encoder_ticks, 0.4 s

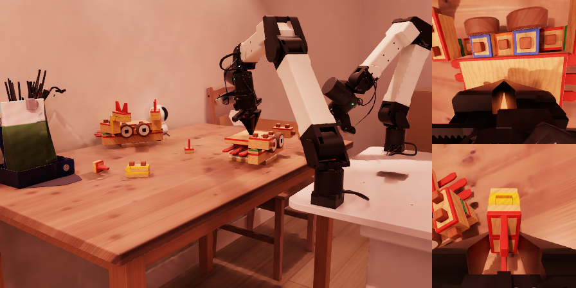R joints 51 70 23 -10 37 -116, 245 -172 76, 73 -3 -68, -30 -91 -28, 31. L joints -35 129 113 -65 13 -36, 370 -2 92, -2 -27 -96, -2 96 -27, 0. Camera -296 1139 334, 56 -80 -21, -82 -58 0
2628,2845,2315,1934,2466,730,31,1655,3515,3332,1314,2195,1633,0

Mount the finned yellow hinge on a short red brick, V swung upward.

2781,2872,2243,2074,2620,632,19,1654,3525,3320,1315,2174,1629,1
